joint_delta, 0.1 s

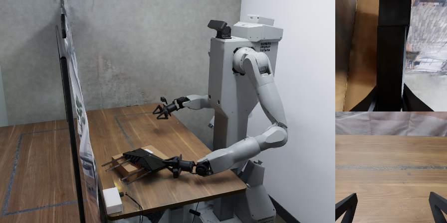R joints 30 -5 -2 125 -4 -25 0, 451 -251 157, 94 -1 -34, 0 -100 2, 89. L joints -6 35 -13 -84 114 28 21, 575 265 76, 79 -61 -2, 2 0 100, 26. Camera 1067 1629 908, -33 -88 -34, -94 35 0

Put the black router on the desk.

R498499498500498498501500 L489503518469512502495474
